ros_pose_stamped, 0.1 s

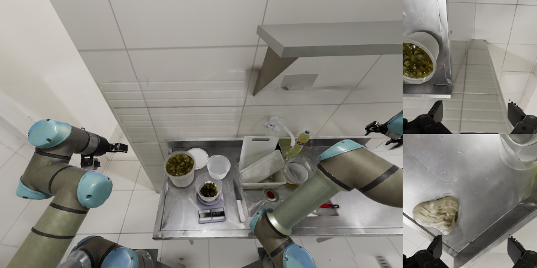R 524 -953 311, 23 -18 -96, 71 70 4, 88. L 378 396 437, 50 1 -87, -2 100 0, 88. Camera -45 7 966, 70 1 -72, -1 -100 -3
right_pose: {position: {x: 0.5239, y: -0.9532, z: 0.3114}, orientation: {x: 0.386, y: 0.910, z: -0.041, w: 0.144}}
right_gripper: {position: 0.0876}
left_pose: {position: {x: 0.3781, y: 0.3958, z: 0.4370}, orientation: {x: -0.011, y: 0.966, z: 0.000, w: 0.258}}
left_gripper: {position: 0.0876}

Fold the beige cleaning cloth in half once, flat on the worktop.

right_pose: {position: {x: 0.5083, y: -1.0521, z: 0.2226}, orientation: {x: 0.457, y: 0.879, z: -0.050, w: 0.126}}
